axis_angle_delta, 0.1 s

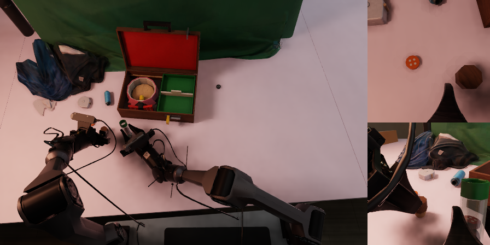R 374 266 54, 79 61 -7, 61 -79 -8, 27. L 374 372 49, 55 -17 -81, -29 -96 0, 45. Camera -2 56 903, 42 -1 -91, -7 -100 -2

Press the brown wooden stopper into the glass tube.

right position: 0.0 0.0 0.0; rotation: 0.48 0.19 -0.85 0.1; gripper: 1.7
left position: 0.9 -0.3 -0.7; rotation: 0.33 -0.63 -0.71 0.7; gripper: 4.6
